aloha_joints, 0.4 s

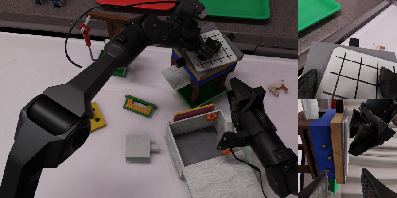R joints 18 96 -27 -9 -59 -85, 386 -135 185, 90 43 -9, 9 3 100, 39. L joints -28 133 -123 -42 37 41, 523 -72 194, 48 -68 -56, -75 -65 14, 74. Camera 2 15 752, 51 6 -86, 11 -99 0
[-0.482, 2.313, -2.140, -0.738, 0.649, 0.707, 0.74, 0.320, 1.669, -0.473, -0.153, -1.024, -1.484, 0.39]

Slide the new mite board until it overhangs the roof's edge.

[-0.518, 2.274, -2.054, -0.755, 0.606, 0.724, 0.74, 0.320, 1.669, -0.473, -0.153, -1.024, -1.484, 0.40]
